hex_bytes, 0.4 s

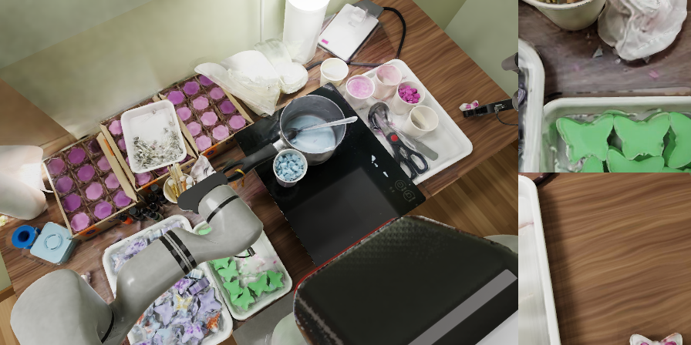R 578 754 428, -10 93 34, 96 0 28, 33. L -43 759 90, 0 100 0, 87 0 49, 0. Camera 773, 0 95 32, 100 0 0

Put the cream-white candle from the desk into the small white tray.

8CB71A58185079A6BEB9A7B77655857FF7F07FB608
